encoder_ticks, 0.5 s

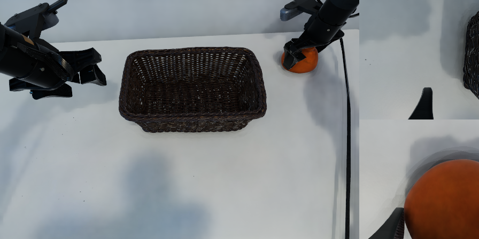R joints -1 144 -126 4 71 -34, 521 -302 29, 9 6 -99, 52 -86 -1, 100. L joints -12 89 -61 -14 43 -11, 347 196 153, 35 -26 -90, 9 -95 31, 70. Camera 57 9 506, 51 2 -86, -1 -100 -3
2032,3681,619,2095,2854,1663,100,1907,3057,1358,1887,2543,1922,70

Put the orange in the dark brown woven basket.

2033,3693,605,2095,2868,1665,100,1907,3057,1358,1887,2543,1922,70
